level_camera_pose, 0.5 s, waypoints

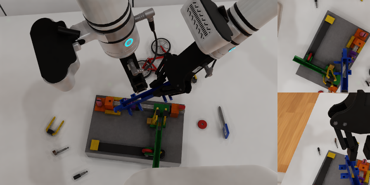R 38 560 273, -62 75 -23, -31 3 95, 14. L -2 505 260, 17 98 4, -36 3 93, 18. Camera 753, 0 91 43, 100 0 0
R510640318438575477469503595014 L499626315517598504464503593018

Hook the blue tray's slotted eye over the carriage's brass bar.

R506640317438574474465503594000
